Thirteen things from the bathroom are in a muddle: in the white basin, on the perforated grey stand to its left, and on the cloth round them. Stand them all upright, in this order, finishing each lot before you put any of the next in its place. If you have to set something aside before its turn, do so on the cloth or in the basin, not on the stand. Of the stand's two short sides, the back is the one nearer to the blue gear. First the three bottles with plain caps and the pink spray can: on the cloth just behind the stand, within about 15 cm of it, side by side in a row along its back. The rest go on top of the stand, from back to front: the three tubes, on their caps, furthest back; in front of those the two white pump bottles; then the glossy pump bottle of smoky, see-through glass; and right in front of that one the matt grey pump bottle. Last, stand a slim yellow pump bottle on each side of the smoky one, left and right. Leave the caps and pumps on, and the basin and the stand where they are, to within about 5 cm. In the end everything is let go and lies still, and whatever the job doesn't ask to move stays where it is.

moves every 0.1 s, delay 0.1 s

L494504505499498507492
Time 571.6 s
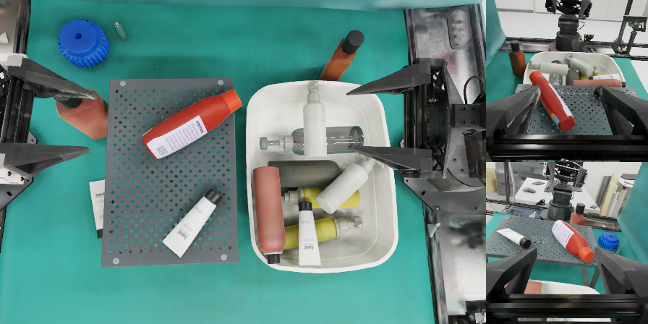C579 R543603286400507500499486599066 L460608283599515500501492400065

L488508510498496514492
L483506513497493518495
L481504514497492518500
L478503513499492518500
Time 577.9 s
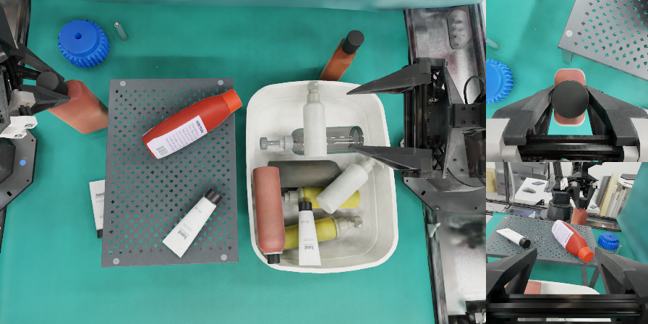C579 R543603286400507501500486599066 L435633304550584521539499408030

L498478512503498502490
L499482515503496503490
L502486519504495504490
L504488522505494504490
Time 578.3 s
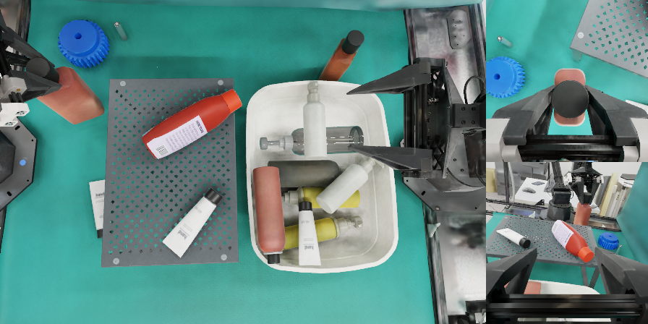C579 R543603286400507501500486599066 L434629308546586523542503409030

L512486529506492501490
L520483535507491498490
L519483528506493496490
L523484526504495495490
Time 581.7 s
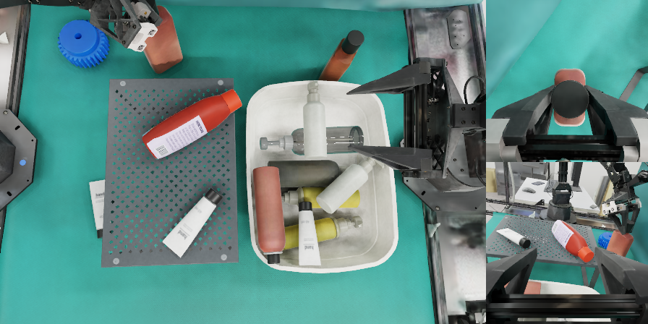C579 R543603286400507501500486599066 L469637339546583533560498420030

hold
L501498500
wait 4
L501501500499500500490
L500503501497500500490
L500508500
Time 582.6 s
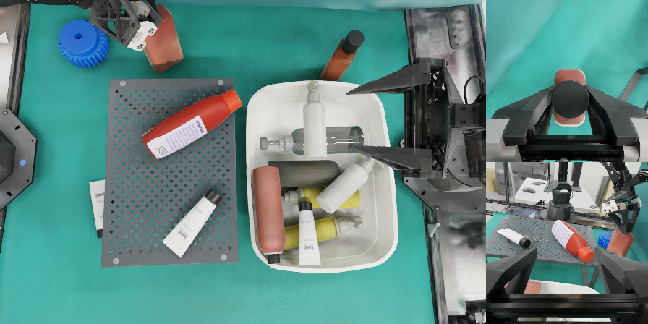C579 R543603286400507501500486599066 L469636339547582532560497420030

L500510501
L500511500
L500512500
L499516499
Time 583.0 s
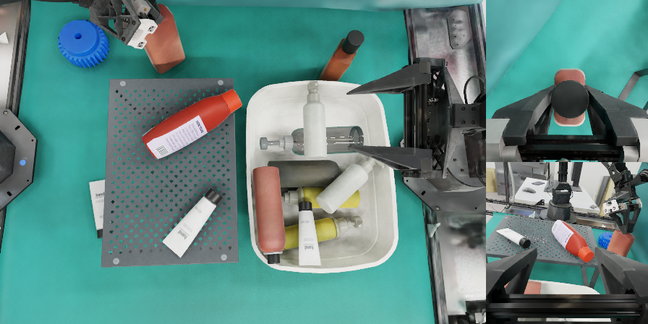C579 R543603286400507501500486599066 L469636340548582532560496420030

L498516499
L496516498499501503490
L496513498499501503490
L497512498
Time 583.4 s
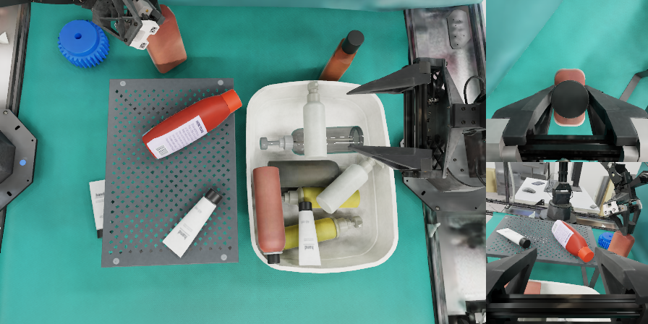C579 R543603286400507501500486599066 L470637340548582532560496420030

L496513498498500503490
L497512498
L497509499
L498506499
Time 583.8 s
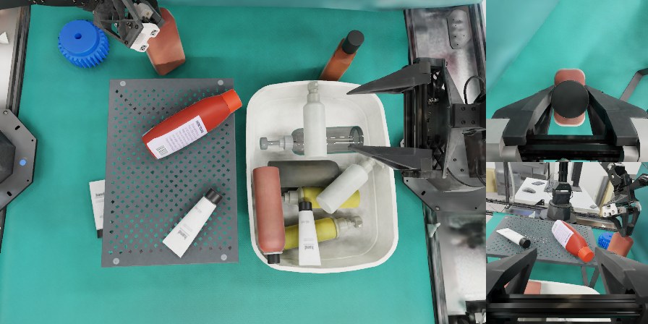C579 R543603286400507501500486599066 L469639340547583531560496420030

L498503499
L499503499
L499503499
L499502499
L499502499
hold
L499502500
L499502500
L499502499
L499502499
L499502500
L500500500
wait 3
L500500500500500500518
L500500500500500500518
L500500500500500500515
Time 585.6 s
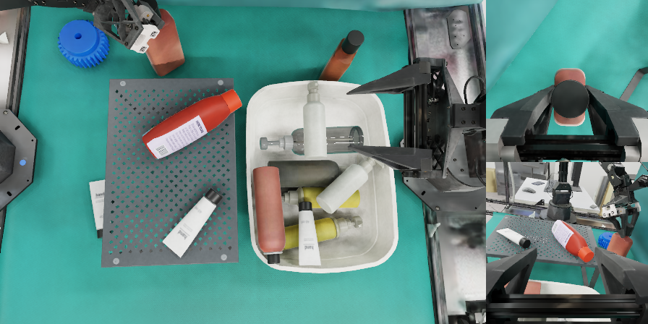C579 R543603286400507501500486599066 L469640340546583531560496420038

L502498501
L502497501
L501498501
L502497500
L495485496
L487473491
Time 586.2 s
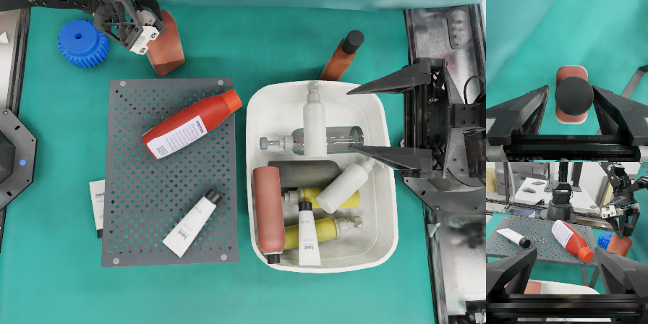C579 R543603286400507501500486599066 L468640339546584530560496420046

L483462485500500500519
L484457482499500501519
L494462480496501505511
L504468478493502507500
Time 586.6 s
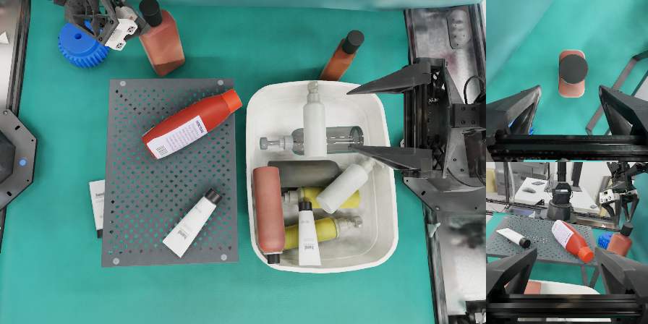C579 R543603286400507501500486599066 L462629335543585529560496420064

L516476473491502511500
L524482470489502512500
L530490467489504514500
L531494467489504513500
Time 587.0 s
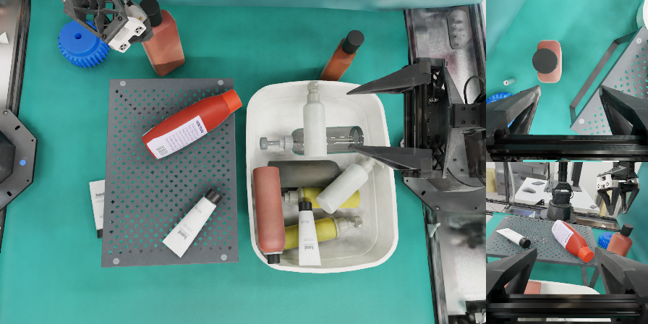C579 R543603286400507501500486599066 L467622326532593518559495419064

L525497475492503510500
L525499475493502510500
L527500472493502511500
L523500474494503509500
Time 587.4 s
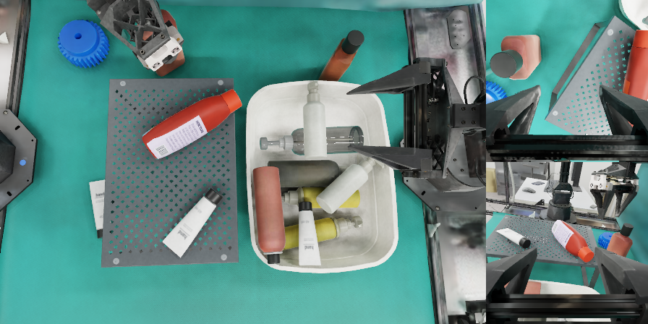C579 R543603286400507501500486599066 L475622317517598506557495418064

L523502472494503509500
L525503471494503509500
L524503471495503509500
L521502470495503510500
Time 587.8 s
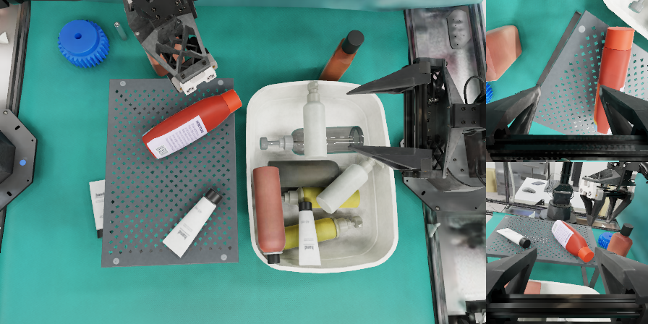C579 R543603286400507501500486599066 L483625308505600498555496416064

L517499473495502509500
L512498479496502507500
L508493481496501508500
L505491482495500510500
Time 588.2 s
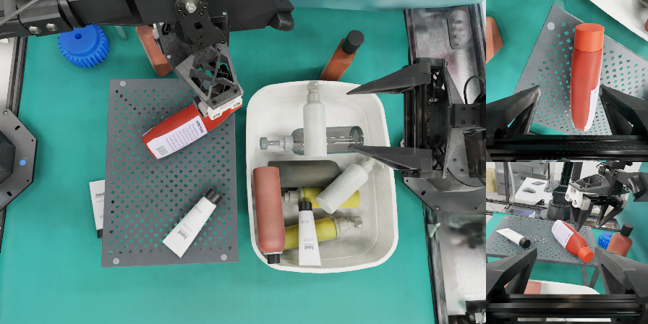C579 R543603286400507501500486599066 L488626300493599493553498415064

L503490484496500509500
L500494487497500506500
L498497489498499505500
L497499490498499504500
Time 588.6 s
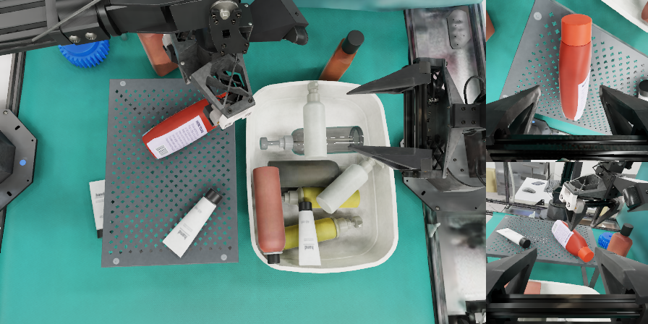C579 R543603286400507501500486599066 L488625296481598488553500415064

L496499491498500504500
L496499490498500504500
L497499490499500504500
L498497492
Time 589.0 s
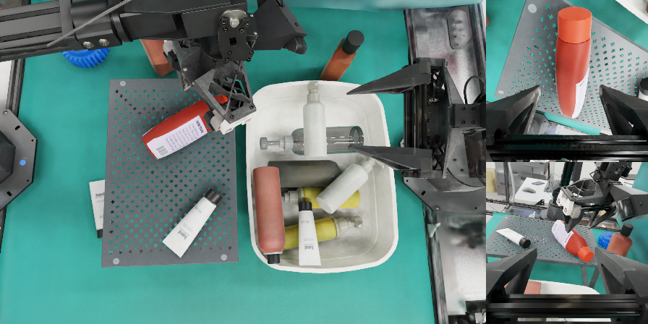C579 R543603286400507501500486599066 L487627294476596485554501416064

L499495494
L500493495
L500493495
L499493496
L500493496
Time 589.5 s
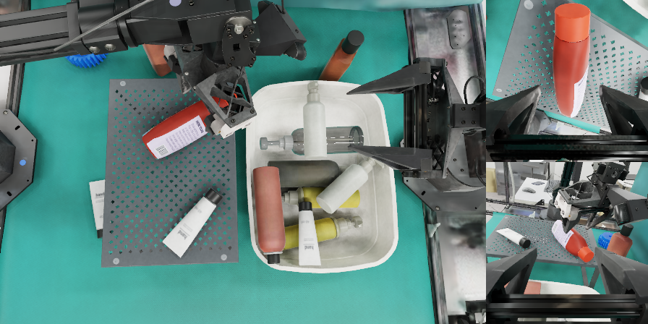C579 R543603286400507501500486599066 L487628293473595485553502415064

L499494497
L499494498
L500495499
L500495500
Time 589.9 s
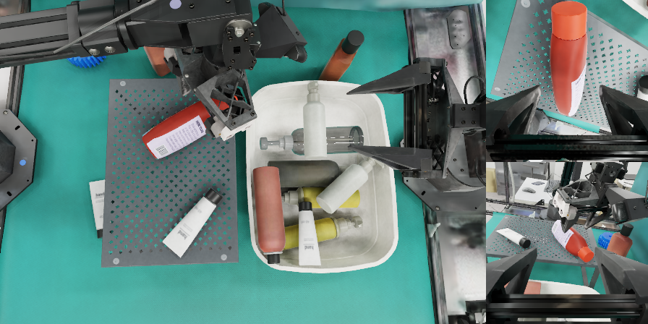C579 R543603286400507501500486599066 L487627292473595485553502415064

L500496500
L500498500
hold
hold
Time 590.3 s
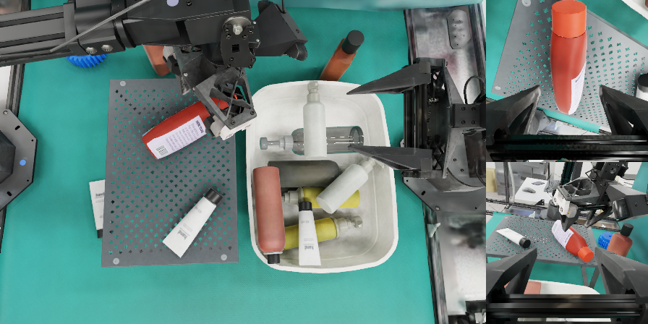C579 R543603286400507501500486599066 L487627292474595485553501415064

hold
L501504501
L504511501
L505515502499500500500
L505519503
L501525501
L497530501499500503500
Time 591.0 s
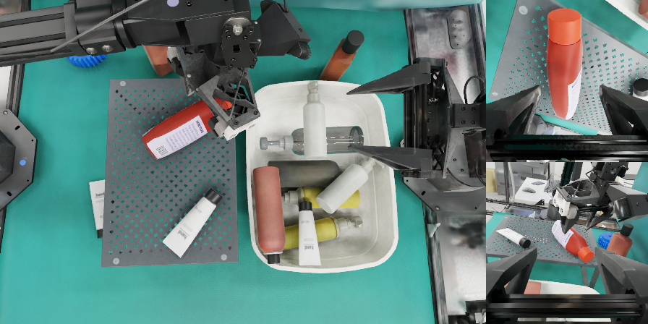C579 R543603286400507501500486599066 L489628292477596485554500416064

L495530499
L494527500
L495521500
L495516500
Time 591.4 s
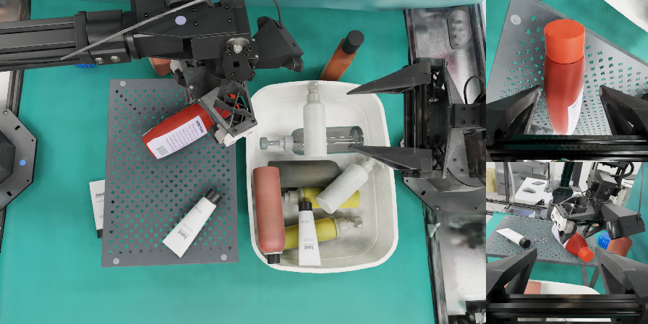C579 R543603286400507501500486599066 L488636292476596484554500416064

L495514500
L495512499
L495513499
L495512498
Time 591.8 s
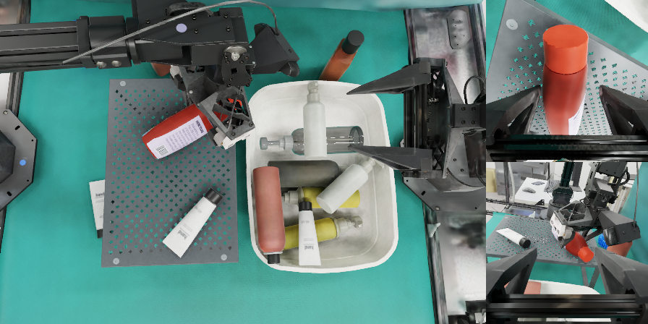C579 R543603286400507501500486599066 L488640292476596484555500416064

L496510499
L496509499
L496508499500501501460
L496505499499501501460
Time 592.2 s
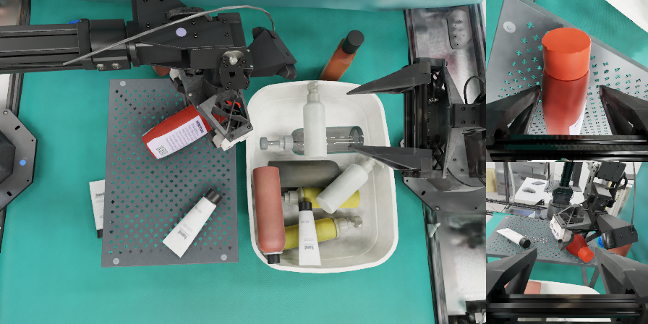C579 R543603286400507501500486599066 L487642292476596484555500416058

L497504499499501501460
L497505499499501502467
L497504500500501502468
L497504501500501502468
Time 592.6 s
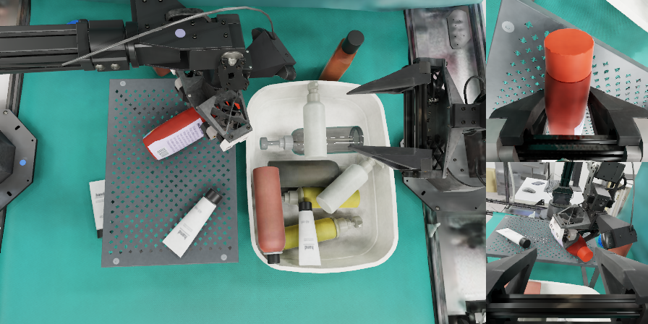C579 R543603286400507501500486599066 L487642292476596484555500416033

L498504500
L498504500
L498504500
L498503500
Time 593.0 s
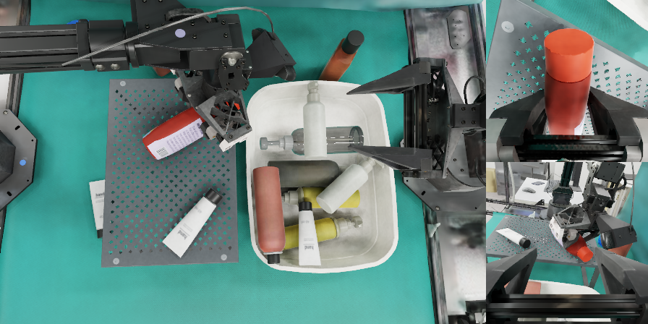C579 R543603286400507501500486599066 L487642292476596484554500416033

L498504500
L499504500
L499504500
L499504500
L499504500
L499503499
L499504500
L499503500
L499504500
L499504499
L499503500
L500503500
L499504500
L499504500
L500503500
L500491501
L500480501
L501471503497500498490
L504466505494501496490
L502474509489503492490
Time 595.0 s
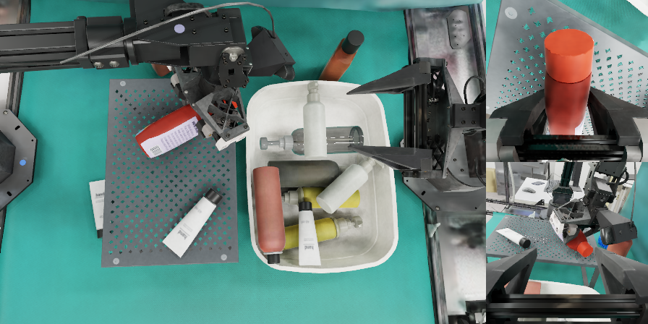C579 R543603286400507501500486599066 L485638291472595483552500415032

L499482516485503490490
L496488521482503487490
L493491522482503485490
L489489523484502482490
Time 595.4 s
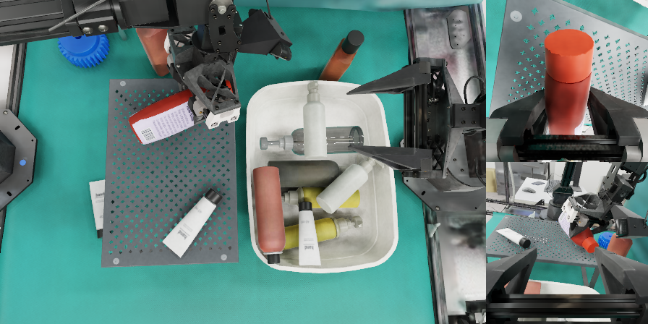C579 R543603286400507501500486599066 L484635295479592467545479413032

L487485523486502480490
L482480525489501477490
L477477526492501476490
L485480518495499483490
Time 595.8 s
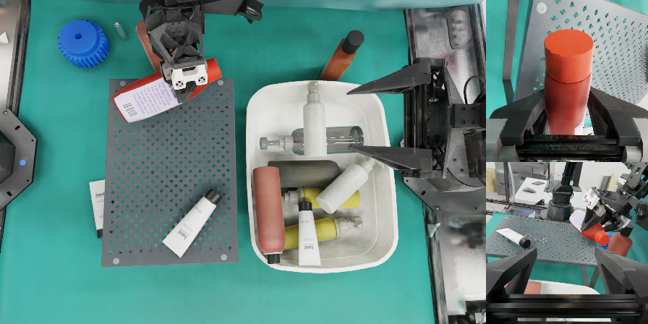C579 R543603286400507501500486599066 L478633303496588452534456417032

L483482517498499484490
L480482516499502482490
L481482516499501483490
L478484521500499482490
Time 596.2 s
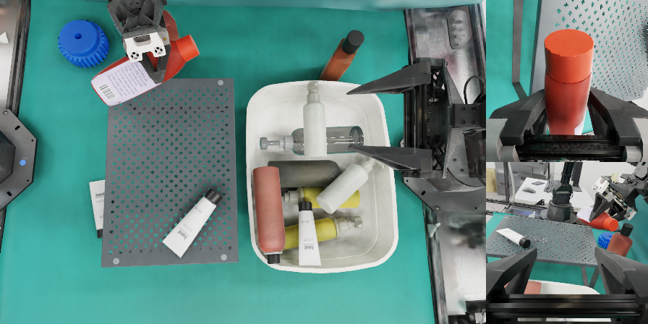C579 R543603286400507501500486599066 L470629309511586450522449417032

L474486521501500480490
L479488517501499484490
L479490518501498482490
L477493517502500479490
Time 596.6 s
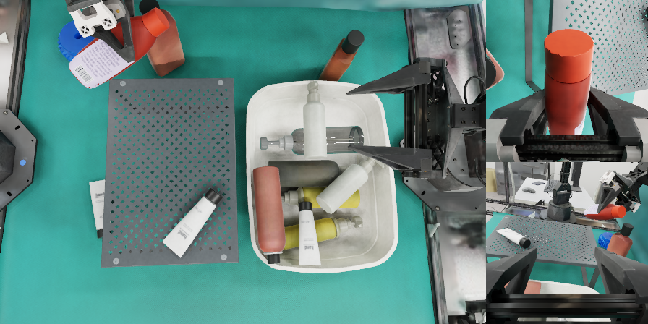C579 R543603286400507501500486599066 L462627315526583450511446416032

L476496520503498476490
L477499521504496476490
L482503520505494476490
L487505519506493476490
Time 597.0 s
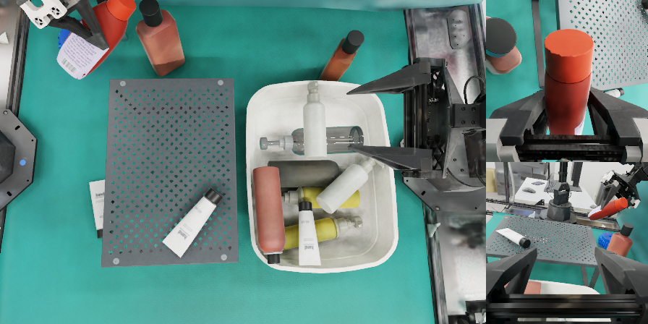C579 R543603286400507501500486599066 L453628321547575454496450414032

L490509519506491477490
L492510519507489478490
L494513519508488480490
L496514520509487480490
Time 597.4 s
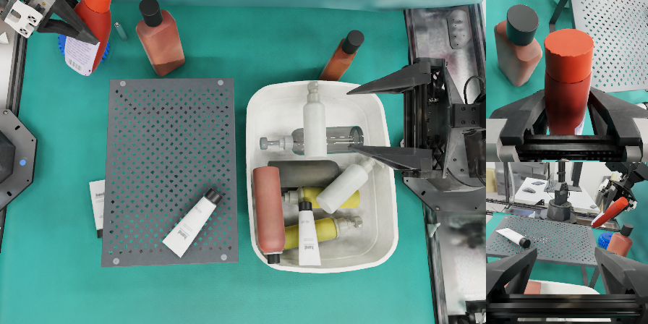C579 R543603286400507501500486599066 L449633327568564465490461408032

L499514519510487481490
L500514519510487481490
L505514518510489482490
L508514517510490482490
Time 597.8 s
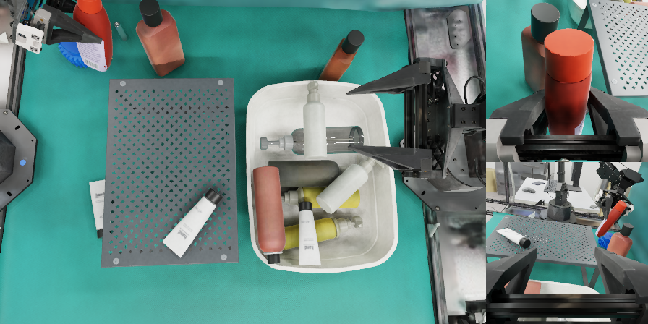C579 R543603286400507501500486599066 L449639332584551483493478403032

L511515515510491483490
L512515514509492485490
L508510512504493490490
L506511508501495494490
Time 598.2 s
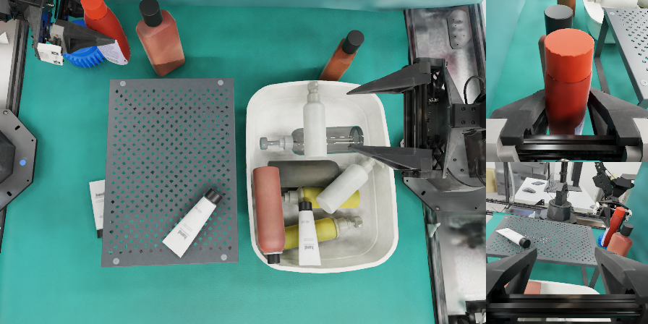C579 R543603286400507501500486599066 L453644336593537496498495400032

L504512506500497496490
L504512504499498496490
L503510504499498497490
L503509504499498497490
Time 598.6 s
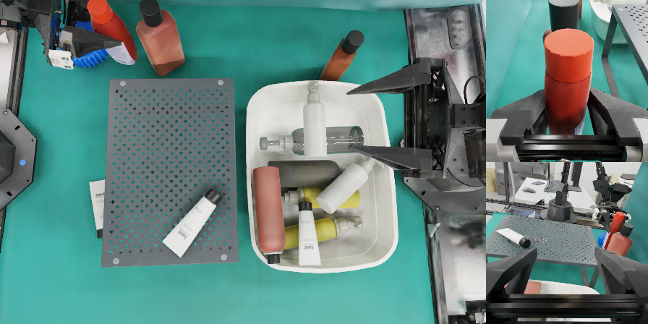C579 R543603286400507501500486599066 L454648337594534499500498400032

L503508503499498497490
L503508503499498497490
L503508503500498497490
L502506503
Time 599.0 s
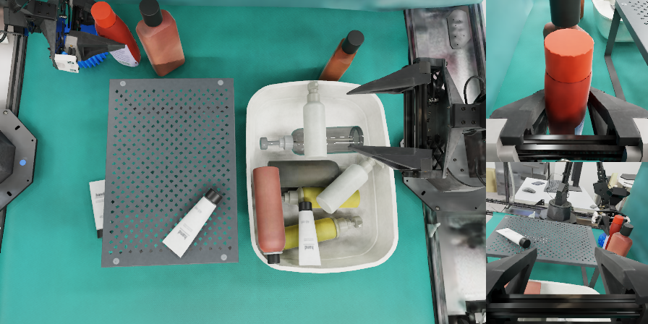C579 R543603286400507501500486599066 L454651338595532500501499400032

L501502503
L501501503
L501500503
L501500502
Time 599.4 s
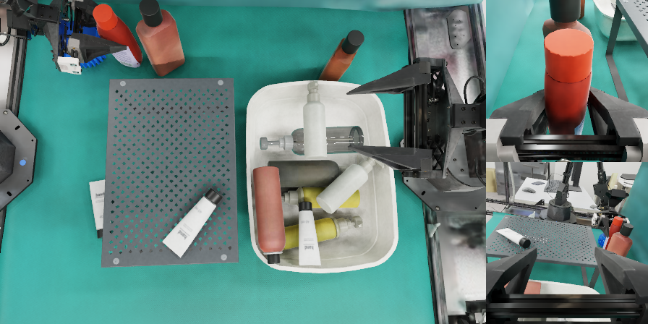C579 R543603286400507501500486599066 L455652338595532501501500400032

L501500502
L501500502
hold
hold
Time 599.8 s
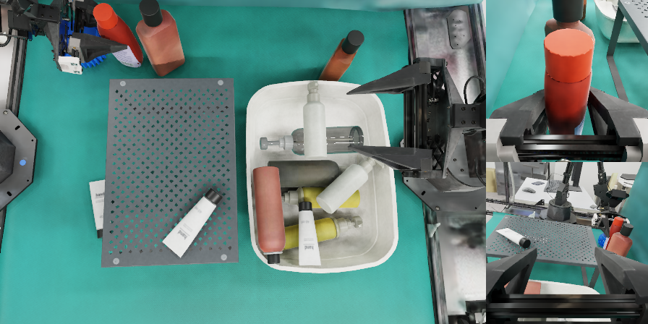C579 R543603286400507501500486599066 L455652338595531501502498400032

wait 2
L501502500
L502505499500500501490
L502507498
L501509499
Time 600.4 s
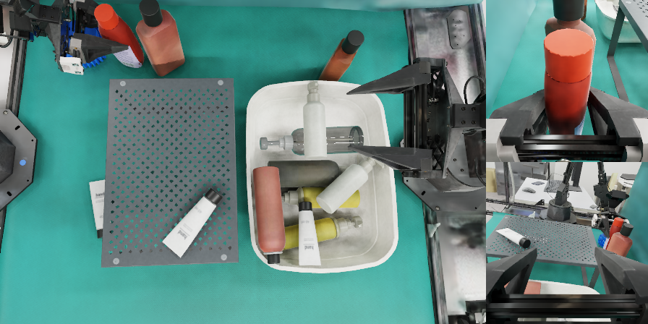C579 R543603286400507501500486599066 L455653338595530502502498400032

L500509499
L499507499
L500506499
L500508498
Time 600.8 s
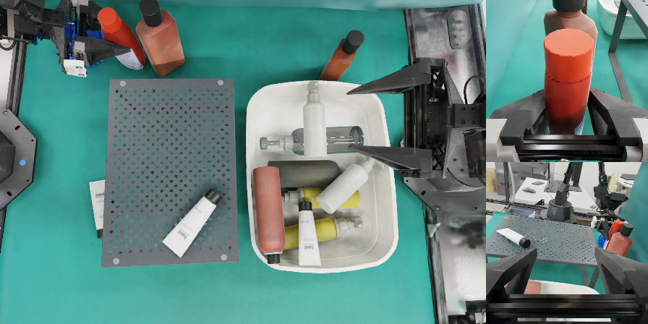C579 R543603286400507501500486599066 L455655338595531502502499400032

L500507498
L499507498
L499510498
L500500500500500500490
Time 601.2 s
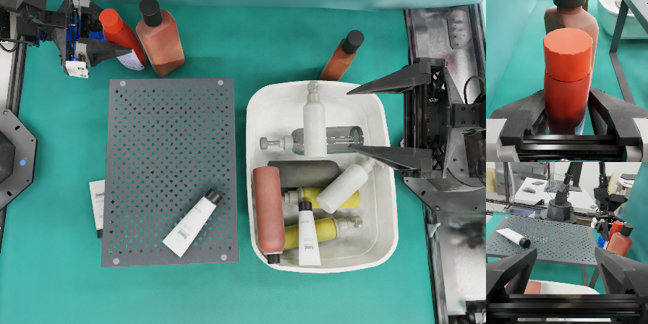C579 R543603286400507501500486599066 L456656339596529502503499400033

L500500500
hold
L499502499
R496505493505497495500 L499502499500500501518
R492510486511493490500 L500501500500500501518
R490511480514491487500 L496500499500500501515
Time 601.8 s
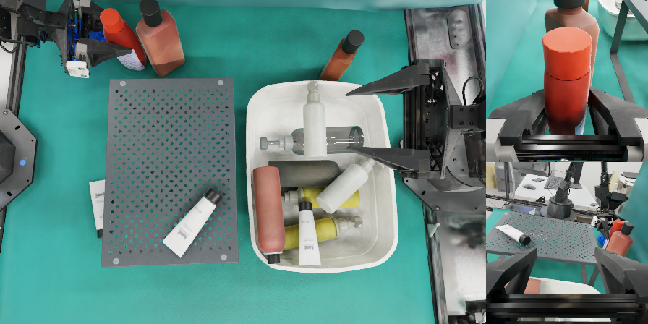C579 R542605285401511499498483598066 L456656339596529503503499400040

R490510478515490486500 L493499499
R490509479515490487500 L490498499
R490510479515490487500 L488497500
R491510480516491488500 L486496501
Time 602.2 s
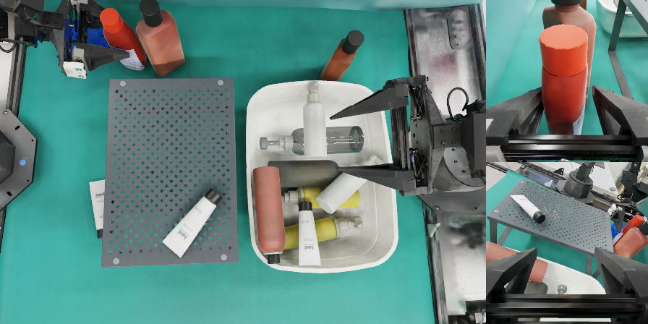C579 R538610278405530492482467593066 L454656338595530502502500400049

R492511480516491488500 L485496500
R492510481517491488500 L485497500
R493509481517491488500 L485497499
R494510481517492488500 L483496499
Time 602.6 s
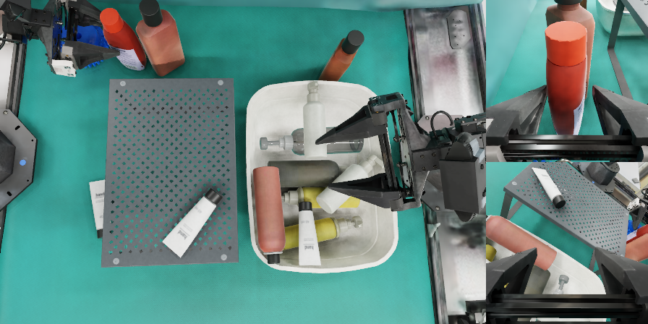C579 R535615271413547489465454581066 L450655338595530502502500400049

R494510482517492489500 L481495499
R494510481517492490500 L480494499
R494510482517492490500 L480493498499500501500
R496510481517492490500 L484492496499501503500
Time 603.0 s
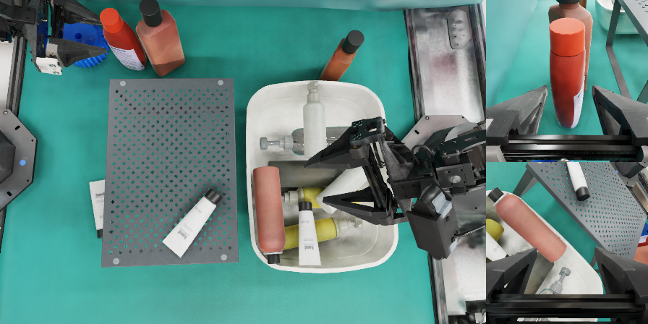C579 R532621264422562492449445566066 L444653338595530502502500400049

R496510482517492490500 L488493496498501504500
R496511482518493490500 L492492495498501506500
R496511483519493491500 L494491495498501508500
R497511482519493492500 L497487493499500512500
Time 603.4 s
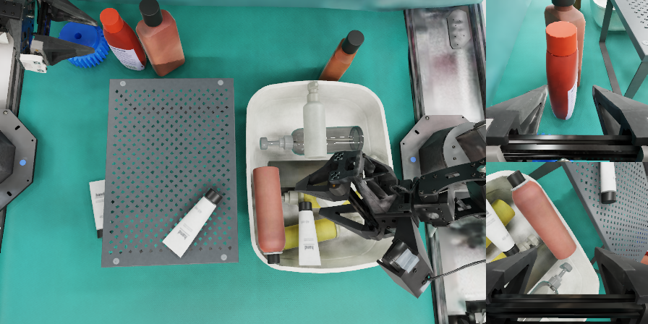C579 R531627258433574501435441548066 L441649336594535499500497400049

R498512483519494492500 L499483492499500515500
R497512485519494493500 L502479489499499516500
R497511486520494494500 L504477488500499515500
R497512488520494494500 L504478487500498514500
